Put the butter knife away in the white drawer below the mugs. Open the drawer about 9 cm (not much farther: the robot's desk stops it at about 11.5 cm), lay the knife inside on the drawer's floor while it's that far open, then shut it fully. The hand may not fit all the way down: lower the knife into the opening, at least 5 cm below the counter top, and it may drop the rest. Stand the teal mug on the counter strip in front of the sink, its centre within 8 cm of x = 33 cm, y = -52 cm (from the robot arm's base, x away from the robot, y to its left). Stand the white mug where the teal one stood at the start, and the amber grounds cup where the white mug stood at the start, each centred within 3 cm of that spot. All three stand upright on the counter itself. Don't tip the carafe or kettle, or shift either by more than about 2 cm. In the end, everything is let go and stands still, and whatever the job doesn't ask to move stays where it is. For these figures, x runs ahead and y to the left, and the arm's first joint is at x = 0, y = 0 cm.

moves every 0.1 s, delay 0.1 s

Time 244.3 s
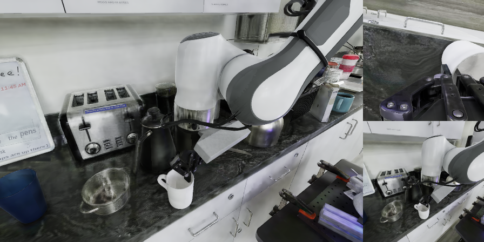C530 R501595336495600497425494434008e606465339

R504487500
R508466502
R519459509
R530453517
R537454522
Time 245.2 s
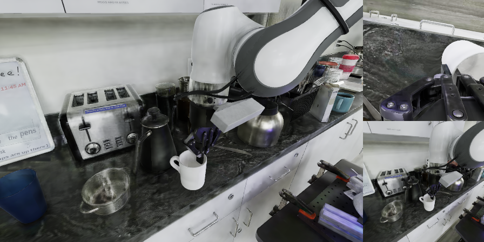C530 R512585344496600495425493435008e618459331

R546501524
R539505521
R529503516
R520504511
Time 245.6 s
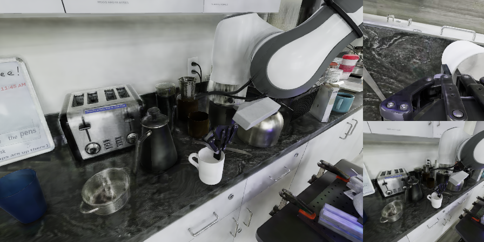C530 R524588350497600495425495435008e623458326

R513503507501499503493
R509503505501499503493
R506501504
R504501504
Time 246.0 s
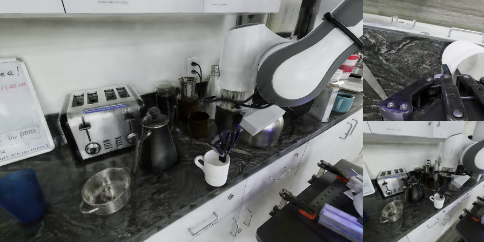C530 R528592352497600496424495435008e624458326

R502501504
R501502504
R500504504
R499506504
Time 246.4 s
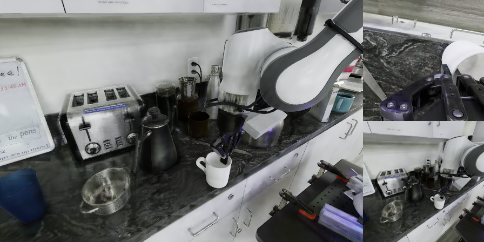C530 R529594352496600496424495435008e624458326

R498504504
R499503504
R500503504
R500503504
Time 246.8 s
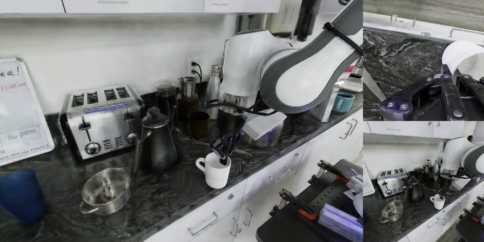C530 R529595352495600496424494435008e623458327

R500503504
R501503503
R501503502
R501503502
R501503501
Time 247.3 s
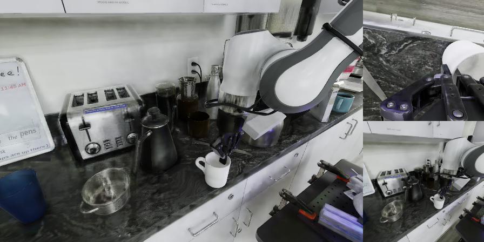C530 R529595353495600497425494435008e623458327

R501503500
R501503500
R501503500
R501501500499500499525
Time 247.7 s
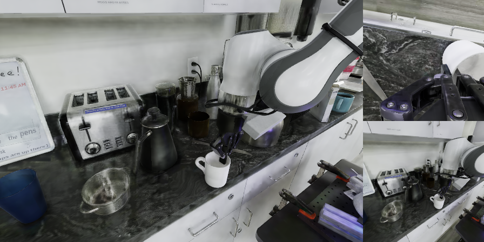C530 R529595353494600497425494434008e623458327

R500499499499500499525
R500498499499500499525
R499496499500499500512
R498476500
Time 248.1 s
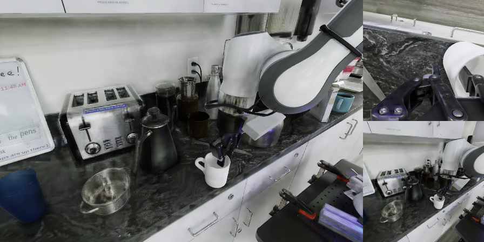C530 R529596353495600496425494434032e623458327

R498458500
R495440509502496502500
R493426518504492504500
R492432528507487507500
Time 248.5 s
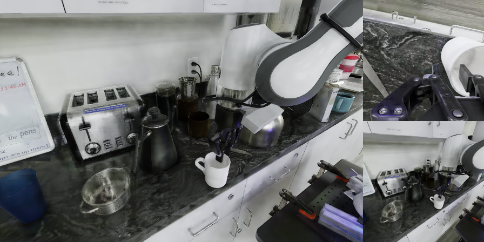C530 R527590355495600497428494431032e624458326

R491444532507485508500
R491460534507483509500
R489471535507482509500
R485477539507481510500
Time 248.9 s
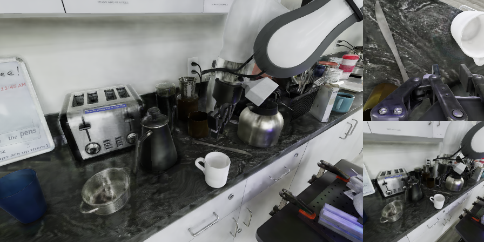C530 R524577366487599504441496419032e630457321

R484479540507481510500
R482483541507483509500
R479487541506484509500
R477490540505485508500
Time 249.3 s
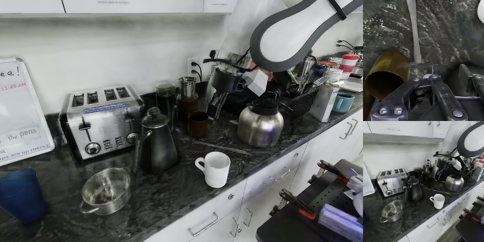C530 R520573379477597510458499409032e629457324

R476494541502490506500
R475498541499495504500
R474500540498498502500
R477498530
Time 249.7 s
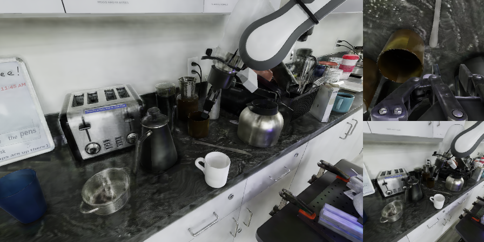C530 R516574392472595511468501405032e625458331

R480501525
R483502519
R486502517
R488501515
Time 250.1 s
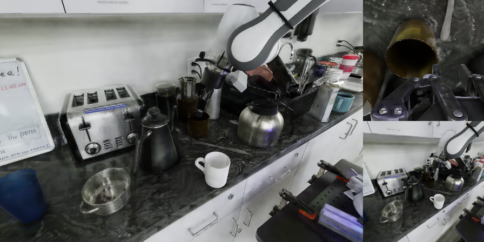C530 R512577399471595509468500405032e620460339

R489498513
R491498510
R492497508
R492498506
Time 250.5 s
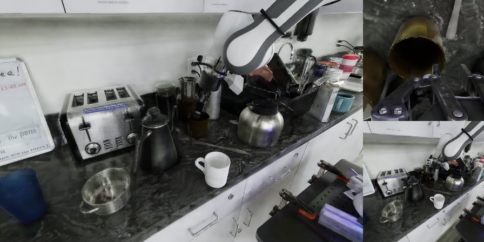C530 R511580402471595509468499405032e618461343

R493498505
R493499505
R493497505
R493495505
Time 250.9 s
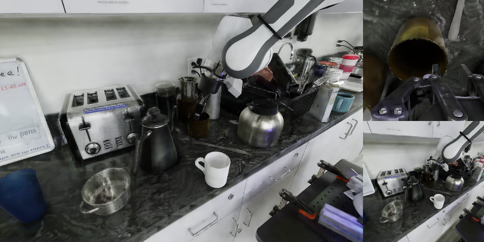C530 R511583403471595509468499405032e617462345

R494492504
R494490504
R494489503
R494489503
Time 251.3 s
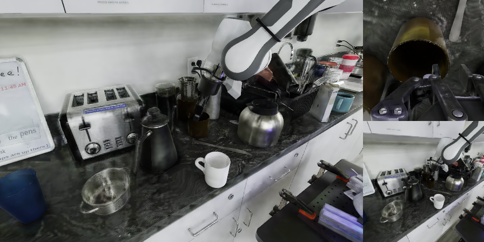C530 R510584403471595509468499405032e616463346

R495490502
R498493500
R500496498
R502498497
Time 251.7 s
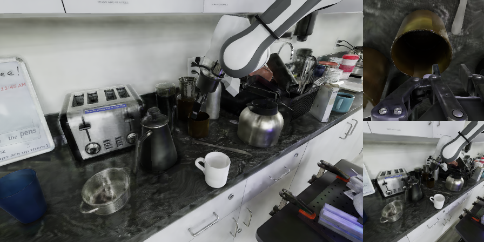C530 R509582405470595510469500405032e616463346

R502499497
R502499498
R502499499
R502498500
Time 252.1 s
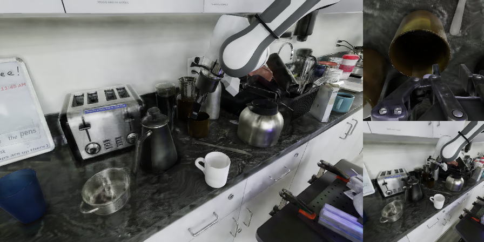C530 R509582404471595509469500405032e616463345

R502498500
R502498499
R501498499
R501498499
R501499499
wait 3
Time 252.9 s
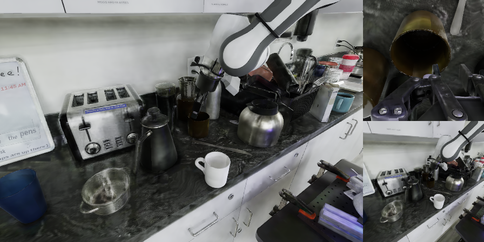C530 R509581404471595509469500405032e616462345

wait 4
R500513497
R500524496
R499524497
R496528500
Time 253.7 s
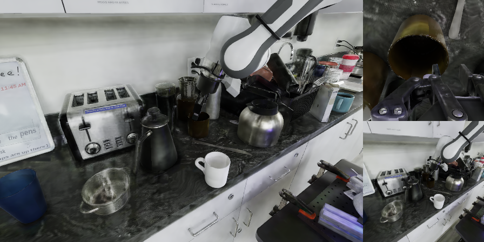C530 R510583403472596509468500405032e616463345

R494529503
R493529505
R492525505
R492522505
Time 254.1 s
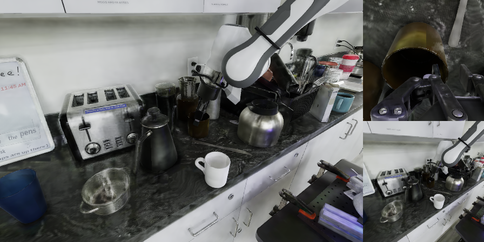C530 R511589402472596509468500405032e614464347

R492519504
R492518504
R492518504
R493516504
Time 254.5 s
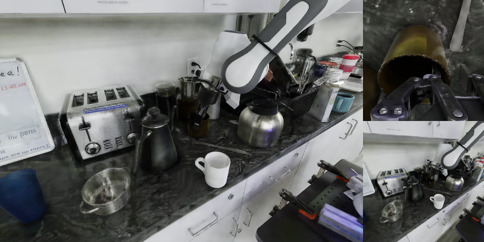C530 R510593402472596509468500405032e612465349

R493513504
R493510505
R493506505501500502468
R493503504501500502468
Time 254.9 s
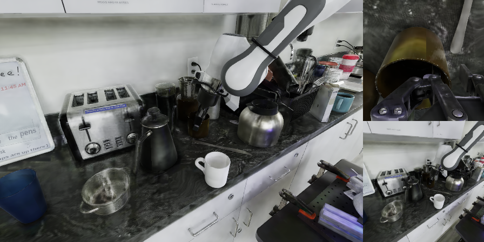C530 R510594402472596509468500405031e612465350

R493504504501500502470
R493504504501500502487
R494505504501500502493
R494505505501500502493
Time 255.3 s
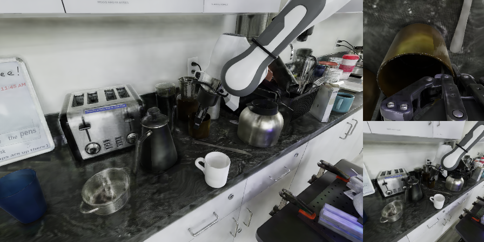C530 R510594402472596509468500405007e612466350

R494505505501500502493
R495505504
R495506502
R497505501
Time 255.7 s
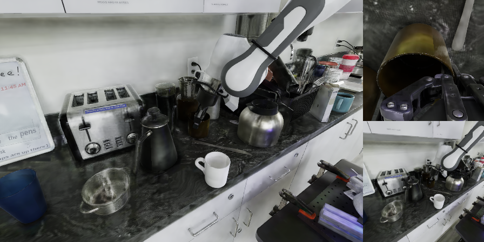C530 R509594403471595510468501405007e611466350

R498505501
R498505500
R498505500
R499505500
R499484497
R500463493
R503449477
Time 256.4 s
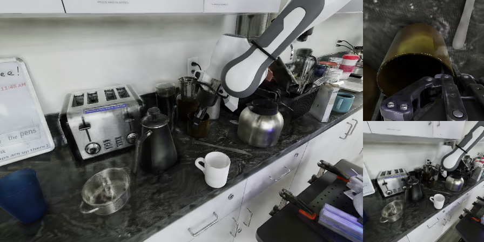C530 R509594403470595511468501405007e612465350

R508436461
R511438449
R514445444
R517457444
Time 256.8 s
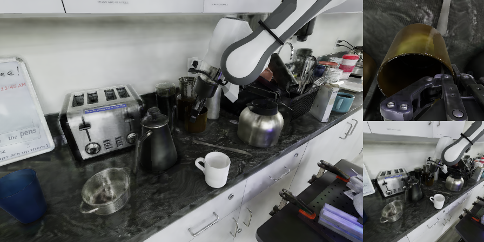C530 R506582396470595510469501405007e616462343

R515467445
R511472446
R507475448
R503476448
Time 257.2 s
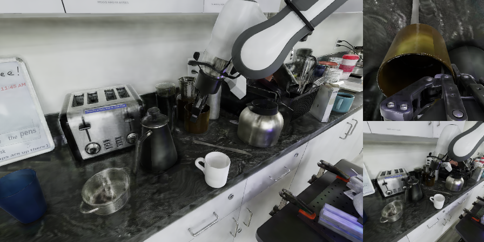C530 R506574381470595511469501405007e622459333

R500477449
R499478450
R498479451
R497479453
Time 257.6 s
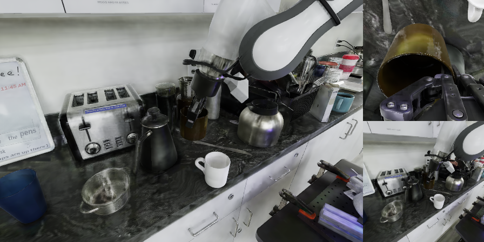C530 R502570366469595509469499405007e623458328

R496479456
R493480457
R491481458
R490482458
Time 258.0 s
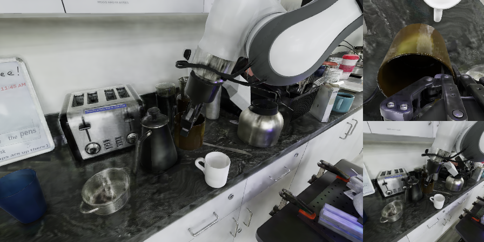C530 R498568352469595508469498405007e624458325

R489489458
R487495458
R485501459
R484513462
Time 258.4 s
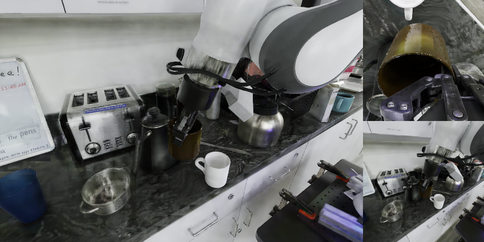C530 R494566338469594510468500405007e623458324

R484522466
R484528470
R485534476
R486537482
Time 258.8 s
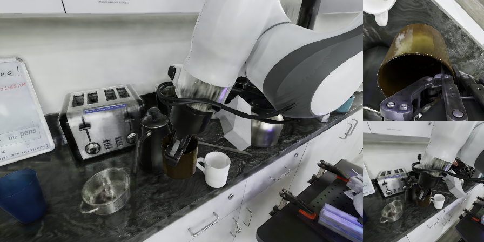C530 R491574328470595511468501405007e616460328

R489535487
R491527493
R492520497
R493513500
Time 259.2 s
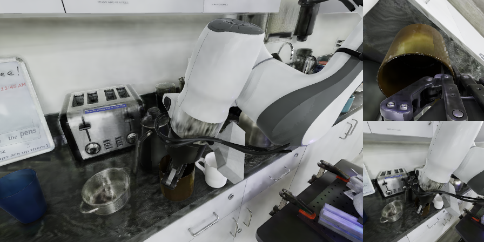C530 R489587323471595509468500405007e607464334

R494509502
R495505502
R495503502
R495502502
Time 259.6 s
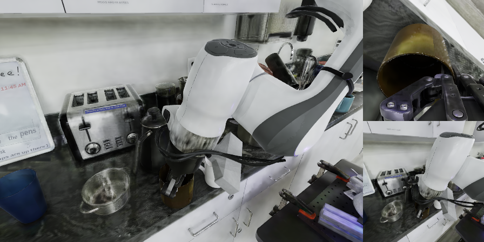C530 R488592323471595509468499405007e603466336

R495501502
R495501503
R496503503
R496504503
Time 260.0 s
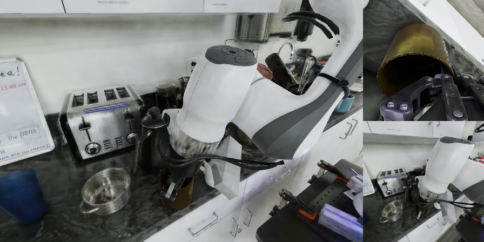C530 R488594323471595509468500405007e602467336

R497504503
R497504504
R497504504
R497504504
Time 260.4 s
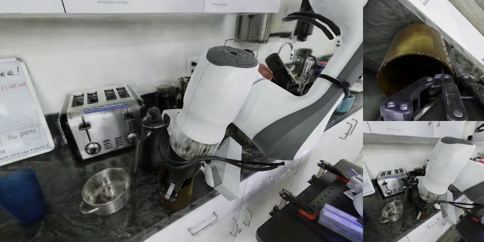C530 R488594322470595510468500405007e601467336

R498504504
R498504504
R498504504
R498504504
R499502502500500500525
R500499500500500500525
R500498500500500500525
R500496501500500500512
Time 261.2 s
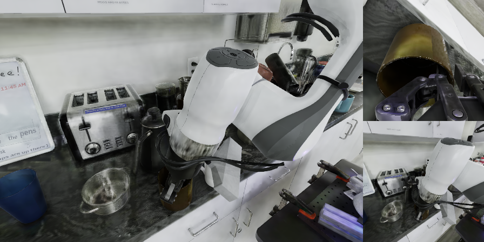C530 R488595322470595510468500405025e601467336

R499476502
R499457502
R511442499505496499500
R527432498512492497500
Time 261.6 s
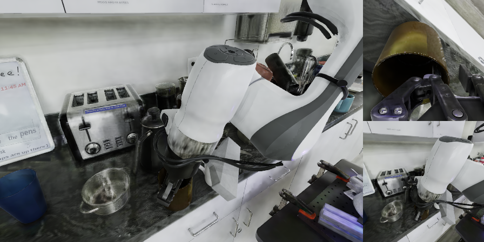C530 R486592321469595507469497405032e602466336

R544445496518489495500
R558462494521488494500
R564487495522487493500
R564505498522486493500
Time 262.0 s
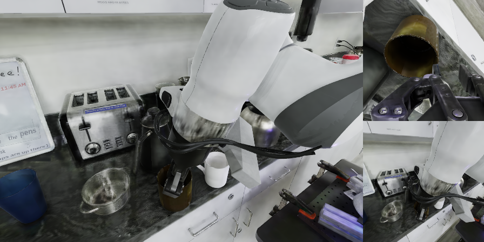C530 R492579316470594516479510403032e612461328

R557517504524484493500
R551524507525484494500
R544527508525485495500
R538528507524485495500
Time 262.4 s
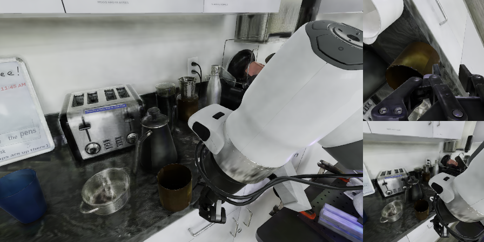C530 R506586314471591530498531405032e617459323

R532531507524485494495
R526535506523485494495
R520540508522485494495
R515543509521486494500
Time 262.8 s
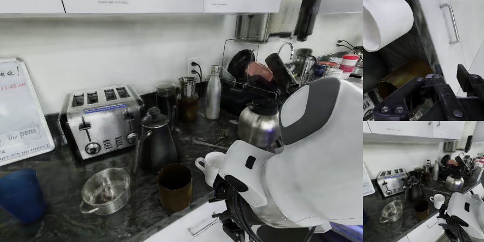C530 R515596314468583546516552416026e613461324

R511545511520487494500
R507545514519488495500
R500544516515491496500
R495543517513493497500
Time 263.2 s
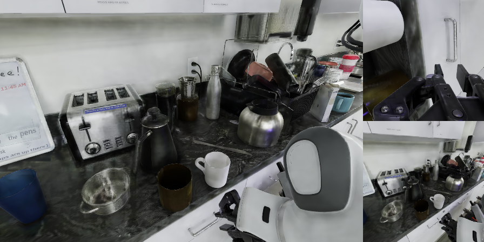C530 R520611316464575555531565431026e599467328

R492541518511495498500
R490538518508498499500
R490532516506500500500
R489525515504501500500
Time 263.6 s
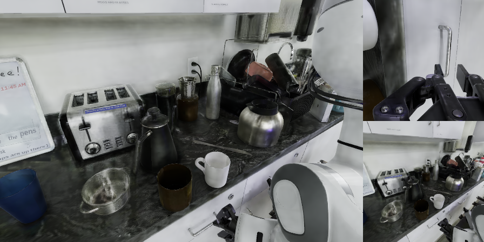C530 R520626319462572558537569438026e586477331

R489517514504501501500
R489511513504501502500
R491504511504501502500
R492501510504501502500
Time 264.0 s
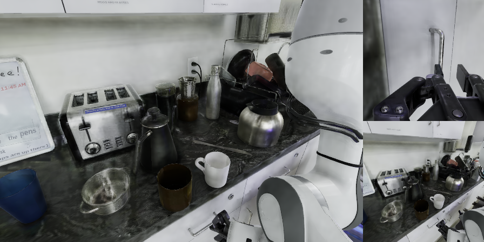C530 R519635322463572558538569438026e579484333

R492499509504500502500
R492498510504500502500
R492498510504501502500
R493499510504501502500
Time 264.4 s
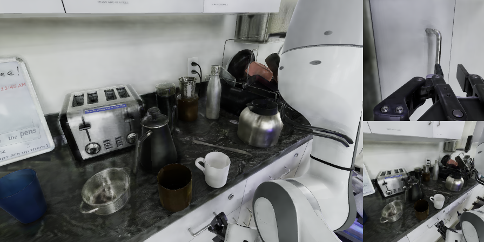C530 R518638323463572558538569438026e577487334

R493498509504501502500
R493495508504501502500
R494493508504501502500
R493490507504501502500
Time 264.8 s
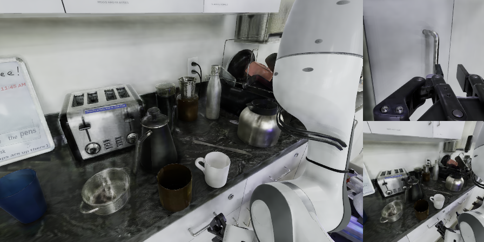C530 R518640323464572558538569438026e576489334

R494489507504501502500
R494488507504501502500
R495489507504501502500
R496490506503500502500
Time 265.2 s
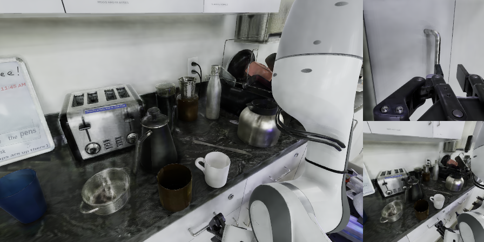C530 R517640324463572559537570439026e575489334

R498492503
R499493501
R499494500
R500494500
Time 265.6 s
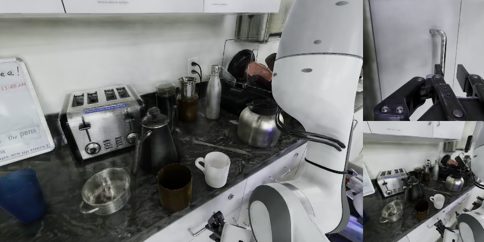C530 R516639325463570561537571440026e575489334

R500495500
R501495501
R501496501
R502498501
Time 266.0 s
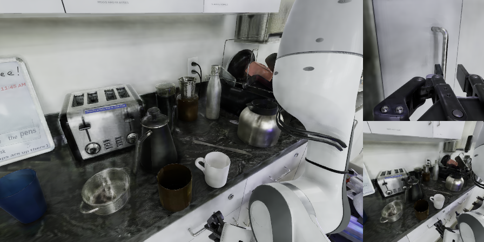C530 R516638325462570561536572441026e576489334

R504499501
R504500501
R504500501
R503500501
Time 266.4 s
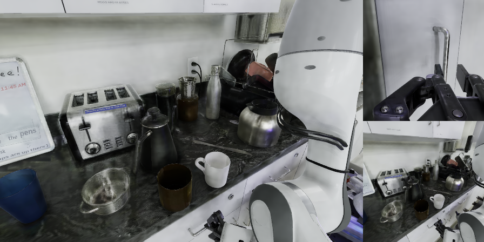C530 R516638325462569561536572441026e576488334

hold
hold
hold
hold
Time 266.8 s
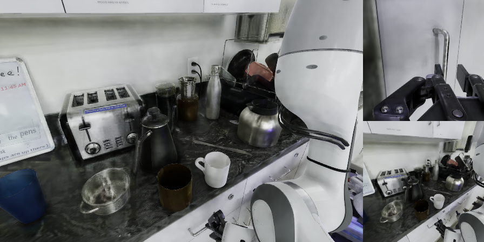C530 R516638325462569561536572441026e576488334

hold
R498505504
R496508506
R495511508
R494513507
R493515507
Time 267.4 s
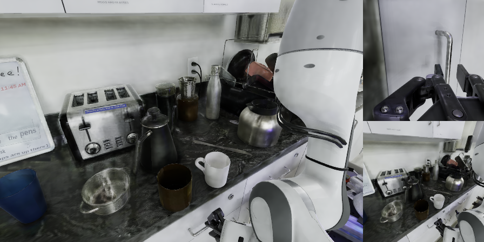C530 R516638327462569562536572441026e576488334

R493517505
R492518505
R491520504
R492520502
